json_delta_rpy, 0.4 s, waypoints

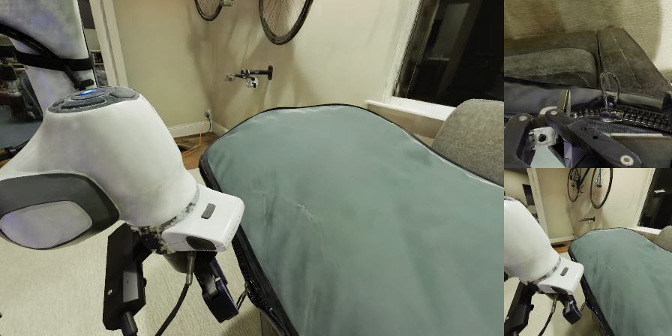R 479 -92 220, 31 -10 -94, 31 95 0, 88. Camera 317 -315 595, 62 64 -46, 73 -68 4

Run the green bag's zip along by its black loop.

{"arm": {"position": {"x": 6.3, "y": -0.4, "z": -8.0}, "rotation": {"roll": -0.4, "pitch": -0.4, "yaw": -0.5}}}
